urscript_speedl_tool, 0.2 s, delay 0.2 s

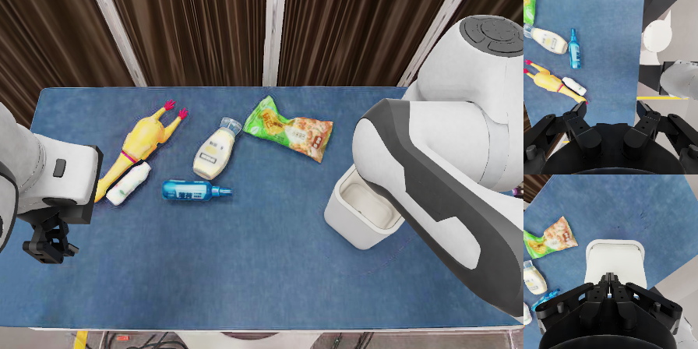R 226 622 270, -2 100 -2, 76 0 -65, 1. L -274 562 161, -2 100 -3, -1 -3 -100, 85. Camera 861, 1 92 39, 100 -1 0

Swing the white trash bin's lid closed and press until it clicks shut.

speedl(in_tool([-0.031, 0.000, 0.072, 0.00, 0.00, 0.00]), a=5) # right
rq_move(255) # right
speedl(in_tool([0.000, 0.000, 0.000, 0.00, 0.00, 0.00]), a=5) # left
rq_move(0) # left
